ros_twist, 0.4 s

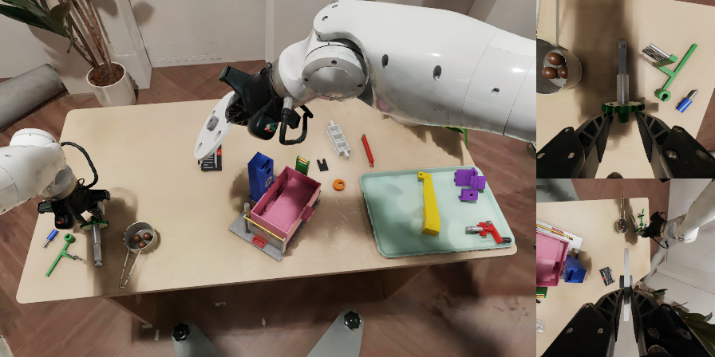R 509 55 357, 30 56 -77, 16 77 62, 8. L 476 429 46, 1 1 -100, -19 98 1, 33. Camera 83 16 816, 53 -2 -85, -5 -100 0

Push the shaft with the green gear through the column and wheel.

right_twist: {linear: {x: 0.000, y: 0.000, z: 0.000}, angular: {x: 0.00, y: 0.00, z: 0.00}}
right_gripper: {position: 0.000}
left_twist: {linear: {x: 0.002, y: 0.001, z: -0.017}, angular: {x: 0.00, y: 0.01, z: 0.01}}
left_gripper: {position: 0.000}
